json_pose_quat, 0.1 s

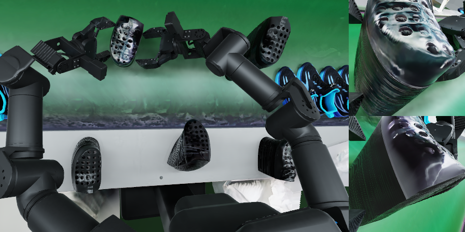R 493 189 67, 0 84 -54, 91 -22 -34, 108. L 523 262 75, 44 -66 -61, -70 18 -69, 108. Camera 298 208 877, -7 -20 -98, 1 -98 19
{"right": {"position": [0.493, 0.189, 0.067], "rotation": [0.401, -0.736, -0.478, -0.261], "gripper": 0.108}, "left": {"position": [0.523, 0.262, 0.075], "rotation": [0.019, -0.465, 0.769, -0.440], "gripper": 0.108}}

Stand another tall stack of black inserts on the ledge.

{"right": {"position": [0.488, 0.209, 0.088], "rotation": [0.422, -0.718, -0.482, -0.272]}, "left": {"position": [0.515, 0.234, 0.081], "rotation": [0.003, -0.442, 0.773, -0.456]}}
